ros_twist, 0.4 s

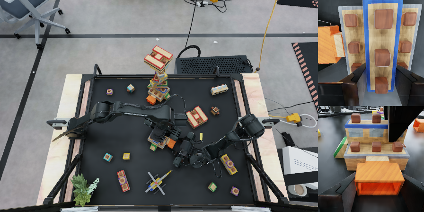R -67 -53 16, 47 82 -33, 86 -50 0, 52. L -2 1 51, 1 2 -100, 51 86 2, 31. Camera -295 17 1010, 41 0 -91, 0 -100 0

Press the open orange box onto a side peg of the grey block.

right_twist: {linear: {x: -0.004, y: -0.006, z: 0.001}, angular: {x: 0.00, y: 0.00, z: 0.00}}
right_gripper: {position: 0.011}
left_twist: {linear: {x: 0.000, y: 0.001, z: 0.000}, angular: {x: 0.00, y: 0.00, z: 0.00}}
left_gripper: {position: 0.000}
